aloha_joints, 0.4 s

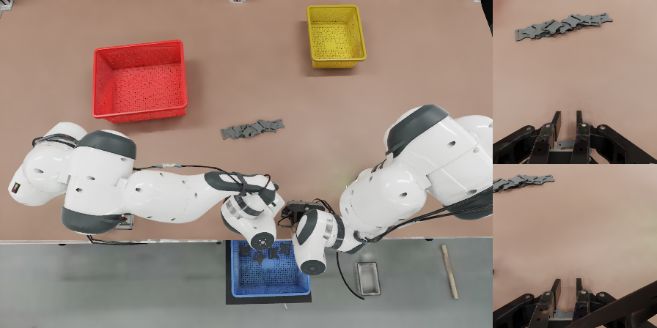R joints 125 16 -4 -149 -43 131 165, -70 -223 22, 64 -4 -77, -7 -100 0, 23. L joints -119 41 16 -107 36 130 -129, -1 -66 28, 62 1 -78, -5 -100 -4, 23. Camera -249 -21 1128, 30 0 -95, -1 -100 0
[-2.071, 0.712, 0.282, -1.874, 0.622, 2.265, -2.245, 0.27, 2.180, 0.285, -0.065, -2.606, -0.753, 2.292, 2.882, 0.27]

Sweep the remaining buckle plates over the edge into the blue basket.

[-2.072, 0.740, 0.282, -1.862, 0.624, 2.297, -2.266, 0.27, 2.265, 0.298, -0.152, -2.601, -0.685, 2.330, 2.843, 0.26]
